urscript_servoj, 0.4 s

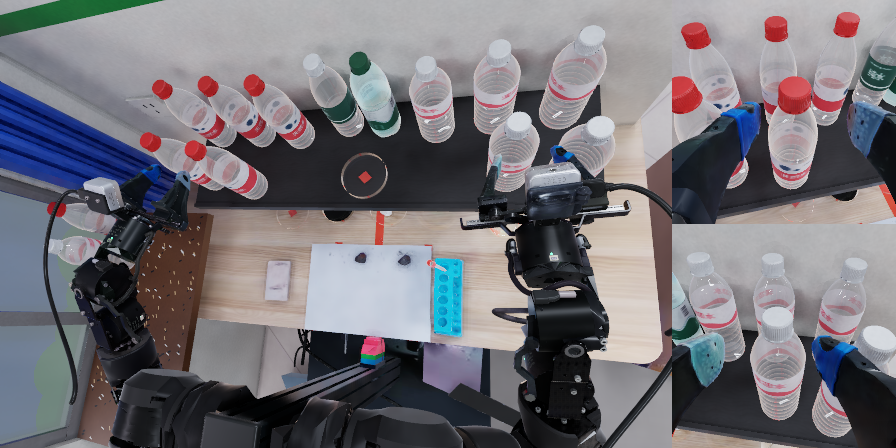R joints -1 43 32 123 56 3 -56, 343 -272 414, 96 11 -24, 11 -99 0, 55. L joints 4 -52 -33 121 -66 -3 53, 343 257 420, 94 -21 -26, -22 -98 0, 55. Camera 151 -212 897, 20 34 -92, 8 -94 -33
servoj([-0.0170, 0.7485, 0.5660, 2.1529, 0.9756, 0.0444, -0.9809]) # right
rq_move(105) # right
servoj([0.0695, -0.9108, -0.5754, 2.1161, -1.1473, -0.0455, 0.9261]) # left
rq_move(105) # left

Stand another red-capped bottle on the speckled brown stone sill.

rq_move(102) # right
servoj([-0.0226, -0.9080, -0.3784, 2.0230, -1.0618, -0.0335, 0.8224]) # left
rq_move(102) # left
